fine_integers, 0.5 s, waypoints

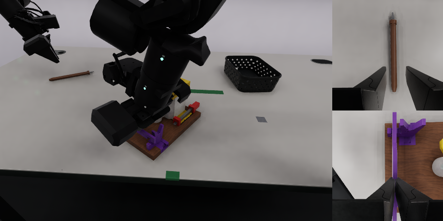R 159 56 59, 21 32 -92, 80 -61 -3, 5. L 459 385 76, 20 -34 -92, -87 -50 0, 27. Camera -110 -2 301, 80 2 -60, 4 -100 2
15922,5592,5907,-26021,-12794,-4967,460,45919,38521,7604,25093,-14517,5138,2662

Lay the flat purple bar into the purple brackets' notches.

15910,5572,5889,-26019,-12797,-4968,0,46073,38203,6690,25195,-14338,5086,2694
